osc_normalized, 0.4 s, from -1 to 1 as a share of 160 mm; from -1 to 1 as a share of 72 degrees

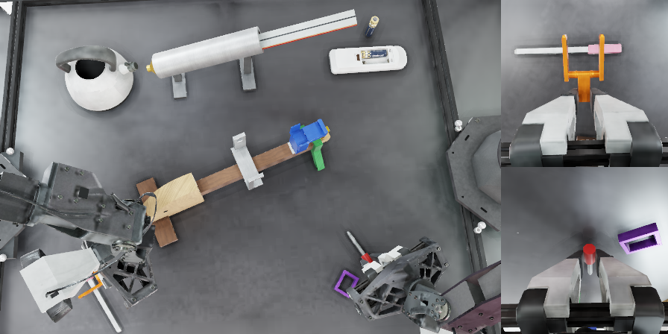R -138 -208 21, 37 22 -90, -47 88 2, 12. L -117 214 75, -15 37 -92, 87 49 6, 11. Camera -164 -5 782, 26 -2 -97, -7 -100 0

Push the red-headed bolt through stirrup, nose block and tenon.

[0.035, -0.043, 0.219, -0.021, -0.017, 0.002, 1.00, 0.000, 0.000, 0.000, 0.000, 0.000, 0.000, 1.00]
